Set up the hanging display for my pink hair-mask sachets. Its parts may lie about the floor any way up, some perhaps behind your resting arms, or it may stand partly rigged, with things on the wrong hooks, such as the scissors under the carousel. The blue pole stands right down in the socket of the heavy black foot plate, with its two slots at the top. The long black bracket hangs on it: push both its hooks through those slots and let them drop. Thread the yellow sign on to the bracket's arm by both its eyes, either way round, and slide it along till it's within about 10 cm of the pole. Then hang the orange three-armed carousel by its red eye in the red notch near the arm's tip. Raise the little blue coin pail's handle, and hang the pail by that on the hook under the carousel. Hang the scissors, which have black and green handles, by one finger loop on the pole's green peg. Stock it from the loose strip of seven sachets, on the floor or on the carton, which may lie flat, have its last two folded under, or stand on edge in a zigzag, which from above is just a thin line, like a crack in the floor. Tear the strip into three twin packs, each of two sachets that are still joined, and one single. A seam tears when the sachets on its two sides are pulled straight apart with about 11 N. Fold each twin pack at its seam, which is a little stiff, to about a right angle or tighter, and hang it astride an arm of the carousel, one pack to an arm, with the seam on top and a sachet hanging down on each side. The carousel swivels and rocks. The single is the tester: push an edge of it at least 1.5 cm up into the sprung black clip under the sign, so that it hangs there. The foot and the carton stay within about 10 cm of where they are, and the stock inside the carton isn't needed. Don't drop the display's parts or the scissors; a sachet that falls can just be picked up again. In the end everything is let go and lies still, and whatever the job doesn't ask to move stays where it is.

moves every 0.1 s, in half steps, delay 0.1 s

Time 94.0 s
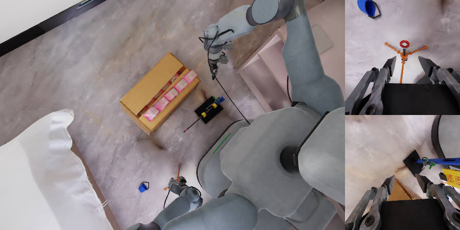C583 R562768348515592465510463407059e582618351 L508791177485599504543503590058e469645159

hold
hold
hold
L494526493498502499471
L492548490499504497471
L489544491501504498478e509528484
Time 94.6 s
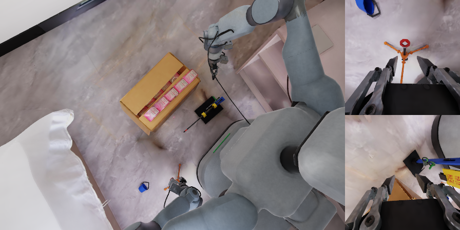C583 R562768348515592465510463407059e582618351 L508794176486599504544503590043e469647160

L491538491500502500494e511524481
L492534494
L492532499
L494522499
L494518499e507512490
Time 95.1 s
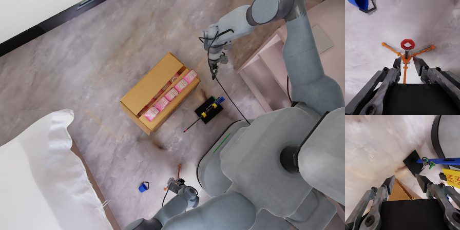C583 R562768348515592465510463407059e582618351 L506802175486599504545503589030e470653159

L496516498e509512484
L495516498
L495516498
L496516500
L496516500
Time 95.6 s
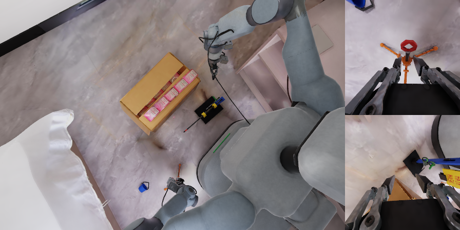C583 R562768348515592465510463407059e582618351 L506806175486599504545503589030e471656158

L496512500e507508490
L498506499e507502485
hold
hold
hold
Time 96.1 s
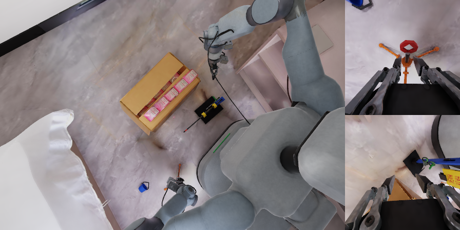C583 R562768348515592465510463407059e582618351 L505808175486599504545503589030e471658158

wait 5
R495494502500492509517 L498500499500500500470
R488490501499484517517 L500500500500500500470
R487486501498482519512 L500498500491488505480
R487486499496482518500 L498498499482478512490
R487486501496484518500 L506498511482474512490
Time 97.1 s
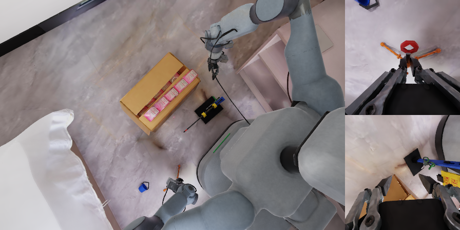C583 R559766348509594466525465410075e585616351 L504808173483598498539509591010e471660159

R488486501498484519500e534492511 L508500510482474512490e504544520
R488486501498482519500e534492511 L507500508482474512490e509546515
R483486499498484519500 L508500506482472512490
R483486499496484518500 L504502506481472513490
R485486500496482518500 L502502505481472513490
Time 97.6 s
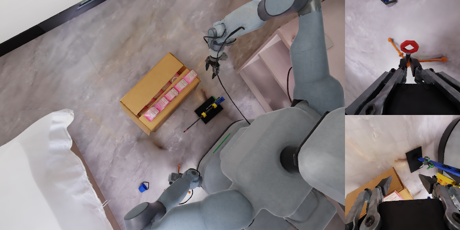C583 R556763348499594465545469416075e591613353 L505807174475593474514530594010e471670166

R486486502498482519500 L498488510490484507490e509520495
R483486503498484519500 L492472512e509492465
R484486502498484519500 L495460522505514498490
R486486502498482519500 L497458545512532497490
R484486502497482521500e529502509 L506462555515536496490
